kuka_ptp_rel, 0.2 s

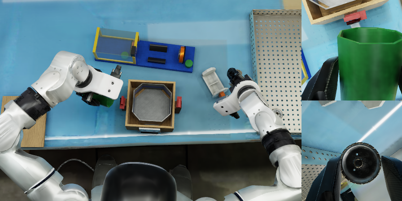R joints -80 -79 92 4 -27 -7 22, 385 -227 103, 68 10 -73, 41 77 49, 39. L joints -104 73 -91 -3 -36 21 -76, 276 130 162, -6 -26 -96, -97 24 0, 52. Camera 81 -17 955, 24 2 -97, 10 -99 0

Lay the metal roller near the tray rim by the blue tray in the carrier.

R: PTP_REL {A1 -1.21, A2 1.89, A3 1.48, A4 0.51, A5 -6.71, A6 -1.88, A7 -0.59}
R: GRIP(0.0)
L: GRIP(40.9)
